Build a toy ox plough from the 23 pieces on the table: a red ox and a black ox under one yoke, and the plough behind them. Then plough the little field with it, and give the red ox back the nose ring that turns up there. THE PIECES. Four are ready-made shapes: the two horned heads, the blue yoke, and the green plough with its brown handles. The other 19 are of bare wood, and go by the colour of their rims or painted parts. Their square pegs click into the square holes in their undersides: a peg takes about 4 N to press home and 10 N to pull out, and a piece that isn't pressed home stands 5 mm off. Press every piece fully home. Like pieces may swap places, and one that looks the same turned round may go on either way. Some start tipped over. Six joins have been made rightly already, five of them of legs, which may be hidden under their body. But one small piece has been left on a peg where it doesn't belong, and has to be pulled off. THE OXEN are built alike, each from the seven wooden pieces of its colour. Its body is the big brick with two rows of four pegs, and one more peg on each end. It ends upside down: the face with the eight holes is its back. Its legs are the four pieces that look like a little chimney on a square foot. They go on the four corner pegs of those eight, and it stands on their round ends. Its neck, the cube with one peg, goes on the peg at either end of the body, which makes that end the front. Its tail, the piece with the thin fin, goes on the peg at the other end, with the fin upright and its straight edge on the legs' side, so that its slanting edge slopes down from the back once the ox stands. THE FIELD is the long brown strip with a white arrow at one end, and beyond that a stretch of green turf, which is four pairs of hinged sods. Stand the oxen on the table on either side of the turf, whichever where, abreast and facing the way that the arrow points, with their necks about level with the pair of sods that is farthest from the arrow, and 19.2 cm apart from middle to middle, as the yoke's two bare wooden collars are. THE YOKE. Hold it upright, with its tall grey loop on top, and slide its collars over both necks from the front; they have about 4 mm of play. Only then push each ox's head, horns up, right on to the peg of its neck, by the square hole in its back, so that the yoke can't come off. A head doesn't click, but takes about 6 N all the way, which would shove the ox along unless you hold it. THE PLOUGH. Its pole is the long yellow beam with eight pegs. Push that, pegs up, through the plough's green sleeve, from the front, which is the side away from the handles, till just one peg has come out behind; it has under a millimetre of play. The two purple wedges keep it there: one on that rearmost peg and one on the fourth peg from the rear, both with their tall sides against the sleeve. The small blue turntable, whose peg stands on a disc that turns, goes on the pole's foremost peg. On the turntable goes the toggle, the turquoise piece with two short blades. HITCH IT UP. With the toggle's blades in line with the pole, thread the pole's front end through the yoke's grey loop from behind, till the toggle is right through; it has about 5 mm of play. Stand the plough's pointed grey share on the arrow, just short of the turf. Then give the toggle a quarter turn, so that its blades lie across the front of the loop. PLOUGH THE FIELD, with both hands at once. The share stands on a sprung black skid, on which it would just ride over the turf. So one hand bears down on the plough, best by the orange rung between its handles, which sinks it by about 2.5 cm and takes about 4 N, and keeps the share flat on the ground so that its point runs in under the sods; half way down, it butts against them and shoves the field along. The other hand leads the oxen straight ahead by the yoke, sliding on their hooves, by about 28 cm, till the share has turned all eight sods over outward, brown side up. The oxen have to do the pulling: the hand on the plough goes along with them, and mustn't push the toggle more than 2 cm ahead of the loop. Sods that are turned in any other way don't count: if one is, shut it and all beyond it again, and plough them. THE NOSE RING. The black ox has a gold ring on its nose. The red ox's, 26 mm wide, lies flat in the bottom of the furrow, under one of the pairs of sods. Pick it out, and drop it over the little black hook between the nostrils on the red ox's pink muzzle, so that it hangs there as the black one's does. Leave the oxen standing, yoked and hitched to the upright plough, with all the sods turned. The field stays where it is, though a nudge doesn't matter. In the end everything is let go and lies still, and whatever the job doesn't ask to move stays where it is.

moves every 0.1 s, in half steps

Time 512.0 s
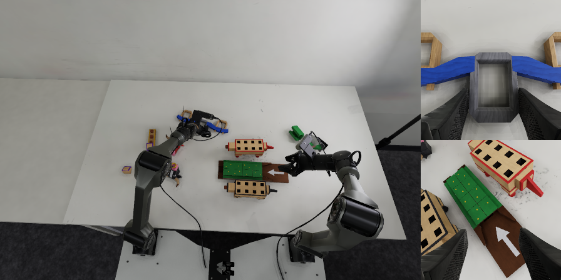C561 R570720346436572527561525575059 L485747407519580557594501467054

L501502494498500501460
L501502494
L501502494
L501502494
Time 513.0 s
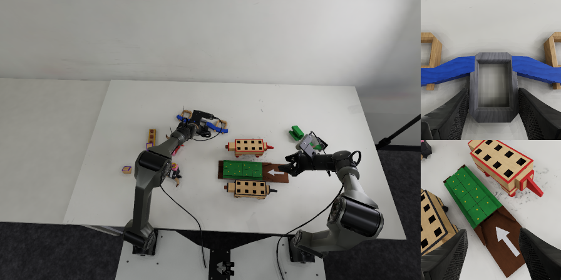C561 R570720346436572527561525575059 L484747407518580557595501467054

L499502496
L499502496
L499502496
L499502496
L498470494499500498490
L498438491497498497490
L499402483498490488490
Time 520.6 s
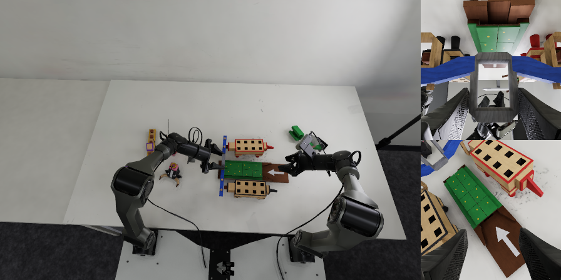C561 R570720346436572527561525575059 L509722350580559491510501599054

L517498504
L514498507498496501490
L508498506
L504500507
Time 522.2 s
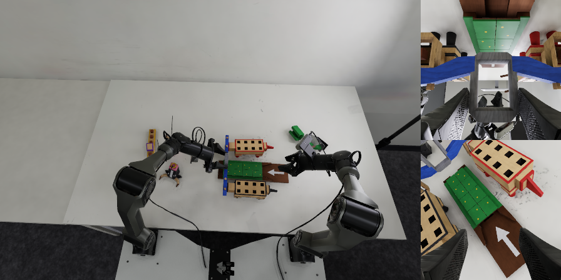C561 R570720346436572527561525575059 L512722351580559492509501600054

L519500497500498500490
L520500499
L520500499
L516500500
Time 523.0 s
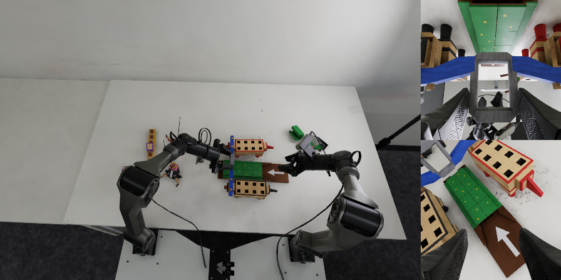C561 R570720346436572527561525575059 L518722350580559493508501600054

L506498501
hold
hold
hold
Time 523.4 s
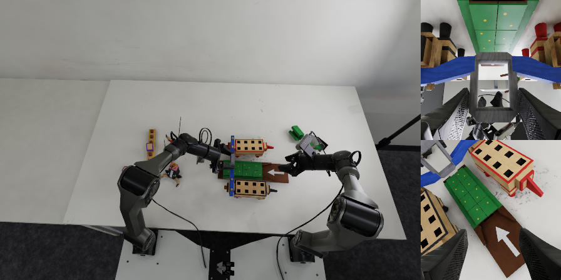C561 R570720346436572527561525575059 L519722350580559493508501600054

L500500500500500500530
L500500500500500500530
L500500500500500500524
L500502500498500501505
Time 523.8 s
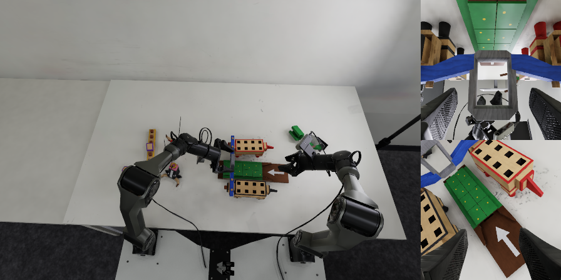C561 R570720346436572527561525575059 L519722350580559493508501600082

hold
hold
L499504496
L499504496
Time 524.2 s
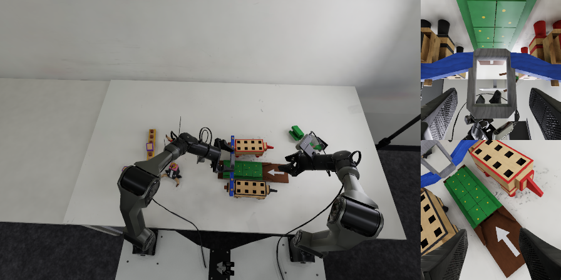C561 R570720346436572527561525575059 L519721350580559493507502600083

L497504497
L497504497
L497504497
L497504497
L497504497
L497504497
L497504497
L497504497
L499504498
L499504498
hold
R490500519504486492540 L474486500
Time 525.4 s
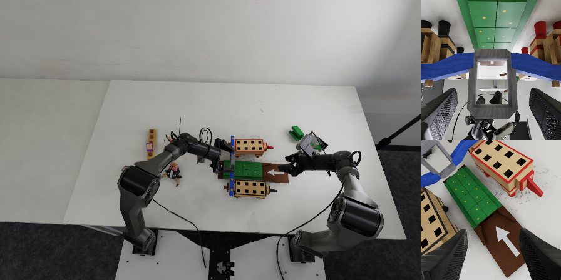C561 R570720346436572527560525576067 L519721350580559493508502600083

R479502538510474484540 L450472502503502500500
R468506550513464479526 L440468503511506504479
R464510553514460476507 L438472507518508506479
R461512556516460476500 L447488508529514510490
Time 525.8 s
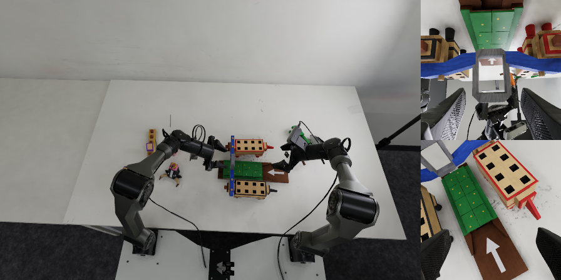C561 R565720354439576520547515587099 L511717351578562494511496599062

R458510559518460475500 L452500508534518513500
R452510558521460475500 L454506510540522516500
R446510558521462475500 L453508513542524517500
R439510555522462476500 L452510517542524517500
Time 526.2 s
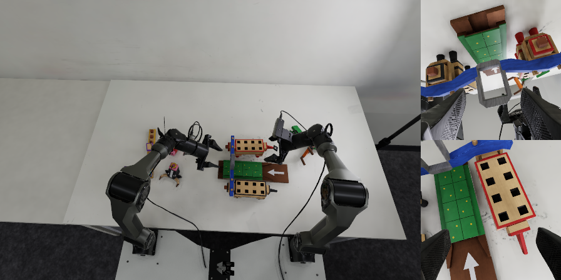C561 R556721363444582514527501596099 L504718352573569497525478594062

R435512556523462478500 L450510521542522517500
R457508539517476486500 L464506517529514513500
R462516532514482488500 L464506517530514514500
R459524532514484488500 L460508518534518516500
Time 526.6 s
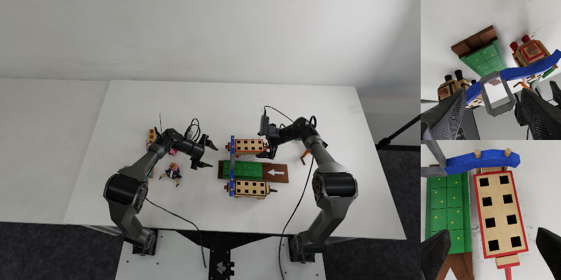C561 R547723369448584512511493599099 L499720354567574501537465586062

R471520527511488491500 L451508522539522519500
R483512517508492494500 L448510525539524522500
R496502508506496495500 L445512525539526522500
R502500509505498496500 L445512525538528523500
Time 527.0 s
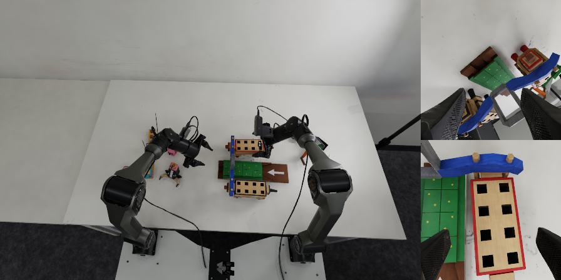C561 R544725370449585511507491599099 L492722357559580506553455572062

R502500509506500498500 L445510525538528523500
R501500507506500498500 L445510525538528523500
R501500507 L442510524536528525500
R501500504 L442510524535530526500
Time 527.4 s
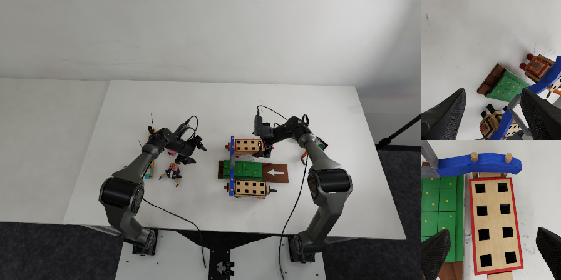C561 R544725371449585512506490599099 L484724360551585512570451553062

R501500504 L441510523533530527500
L441510523532532526500
L441510523530532527500
L441510523530532527500
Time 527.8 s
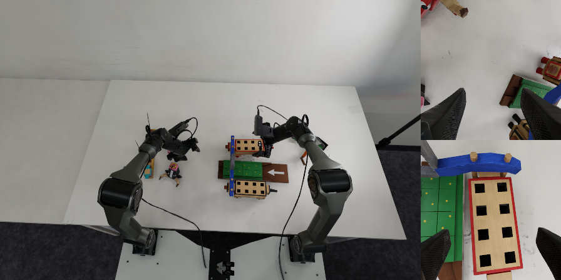C561 R544725371449585512506489599099 L476726362541590516584456531062

L440510521529534528500
L440510521527534529500
L440510521524536529500
L440510521524536529500
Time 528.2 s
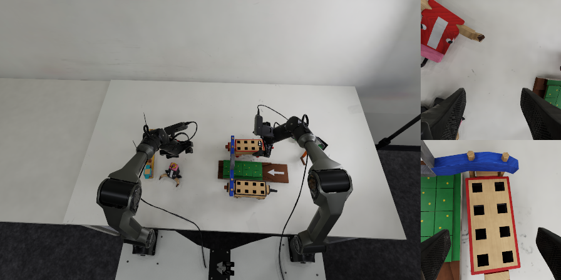C561 R544726372450585513507489599099 L468728364531593520594466508062

L441512520521536529500
L441514520521536529500
L440514519519536529500
L440514519517536530500
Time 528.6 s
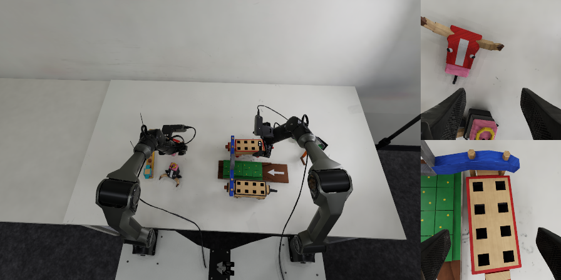C561 R545726371450586513507489599099 L460730366522594524597481485062

L456510513512524521500
L461512512508522519500
L463514512507522518500
L463514512508522519500
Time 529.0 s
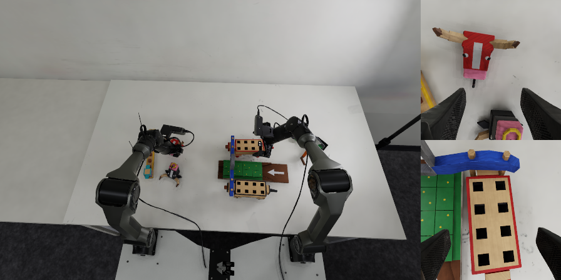C561 R545726371450586513507489599099 L455732367516595525595492471062

L471510511507516515500
L478510511506510511500
L482514510504508507500
L482518510504508507500
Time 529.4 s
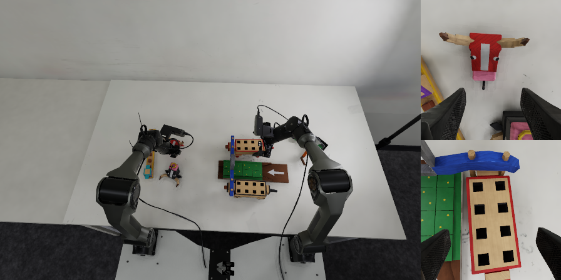C561 R545726371450585513507489599099 L452734368513596526594497465062

L482518510504508507500
L482518510505508506500
L485514510504506505500
L488510507
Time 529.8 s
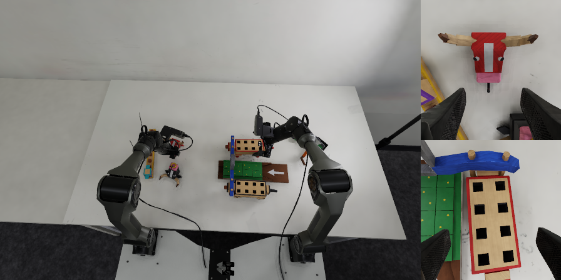C561 R545726371450585513507488599099 L451736369511596527592500461062

L489506506
L489502506
L491502505
L491502505
L491502505
L491502505
L491502505
L491502505
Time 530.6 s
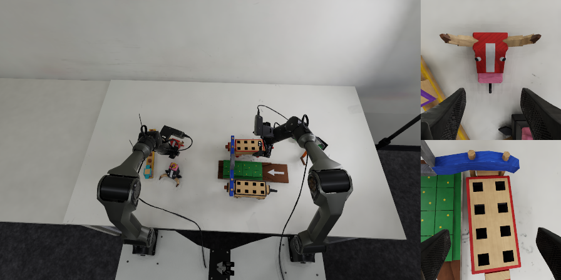C561 R545726371450585513507488599099 L450736369511596527592500461062

L494502505
L497502503
hold
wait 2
R492514499 L500516503
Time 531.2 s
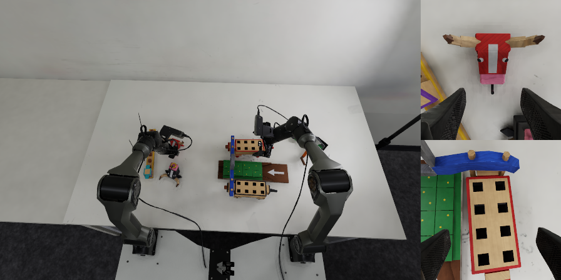C561 R545726371450586513507488599099 L450737370511595528592501461062

R484526500499498498500 L502530506
R480534501 L502536509
R480536504 L505534509
R484538503 L506528508
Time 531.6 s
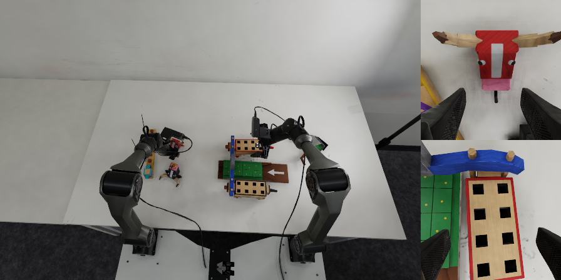C561 R542729372451586514505487599099 L449743371510596527592502460062

R488530502 L507516505
R488526502 L507512505
R486524502 L507512505
R484526503 L508514506
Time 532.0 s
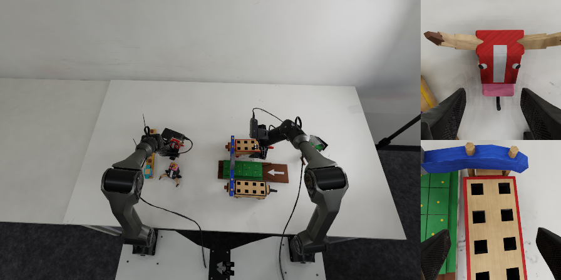C561 R541732372451586514505487599099 L449745372510596528592502460062

R484526503 L509516505
R486528502 L509516505
R488522502 L508510504
R492518499 L508504501
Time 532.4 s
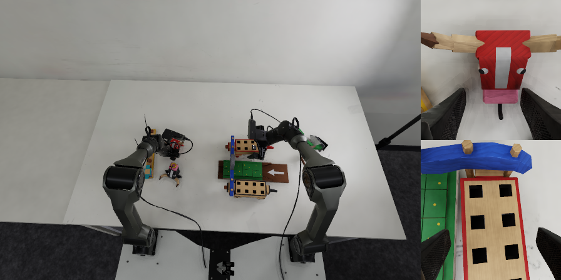C561 R540734372451586514505487599099 L449748372510596528592502460062

R494512499 L507500499
R494512499 L507500499
R494512499 L507500499
R494512499 L507498499
R494512499 L507498499
R494512499 L507500499
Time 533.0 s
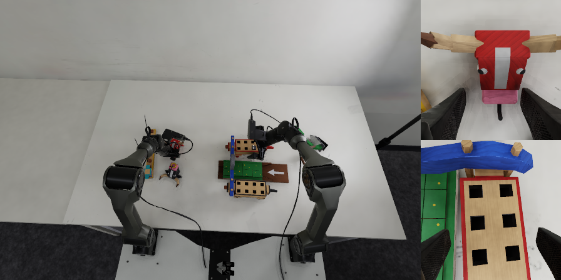C561 R540735372451586513505488599099 L449748372510596528592502461062

R494508499 L507500499
R497504500 L506498501
L506498501
L506500501
L506498501
L506498501
L510500500
L513500500502500499500
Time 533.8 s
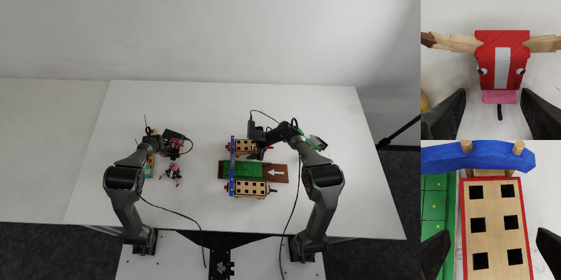C561 R539735372451586512506489599099 L450748372510596528592502461062

L513500500
L510500500
L507498499
L507498499
L507498499
L507498499
L507498499
L507498499
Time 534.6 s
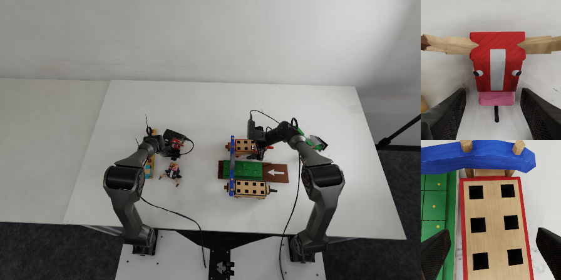C561 R539735372451586512506489599099 L450748372510595528592502460062

L506498501
L503498500
hold
hold
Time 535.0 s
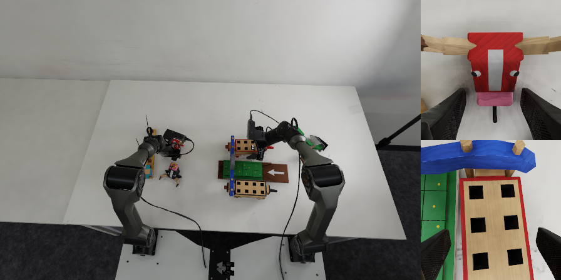C561 R539735372451586512506489599099 L451748372510595528592502460062

R500500500502500499460 L502500499502500499460
R500500500502500499460 L503498500502500499460
R500500500500500500460 L501498502502500499460
R499500498500500500460 L501498502500500500466
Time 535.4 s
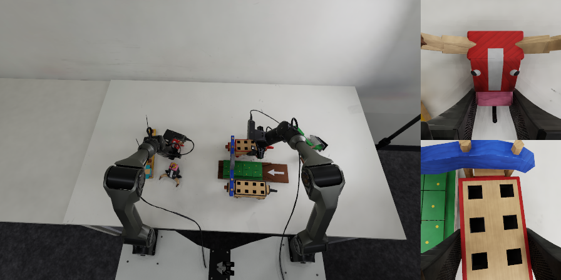C561 R539735372451586513506489599066 L451748372510595528592502461035

R499500498500500500460 L501498502501502502466
R499500498500500500460 L501498502501502502466
hold
hold
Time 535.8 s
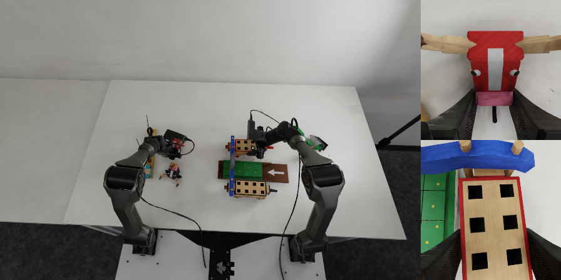C561 R539735372451586513506488599066 L451748372511595528592502460035

hold
L498498501
L498498501
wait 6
L501472502
L503444500500502500490
L515442503499514498490
L528452505499524498490
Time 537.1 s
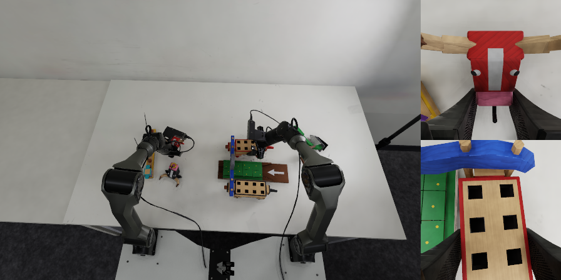C561 R539735372451586513506488599066 L452742372511595528590502457035

L542474507499538498490
L554488505497544497490
L559496505496548495490
L561502504496548495490
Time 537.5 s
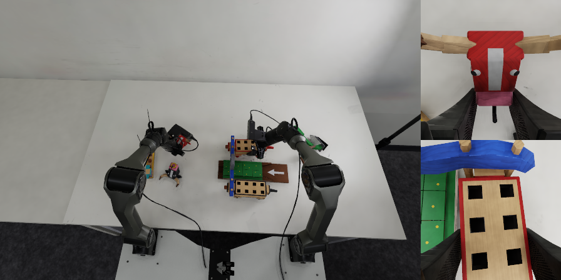C561 R539735372451586513506488599066 L459740373518595525578502437035

L561502501496548495490
L561502501498548494490
L561500501499548493490
L562500500498550491490
